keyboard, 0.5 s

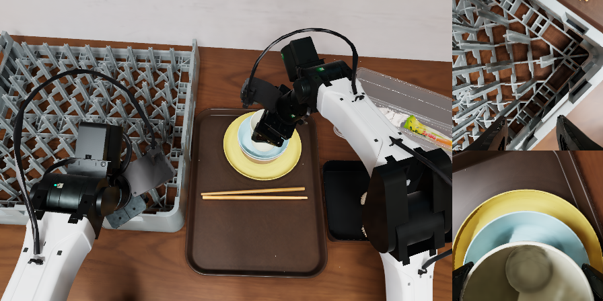R 89 742 444, -43 89 16, 39 2 92, 74. L -167 670 261, 4 91 41, 54 32 -78, 34. Camera 846, 1 89 46, 100 -1 0

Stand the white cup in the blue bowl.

R> f11 x14
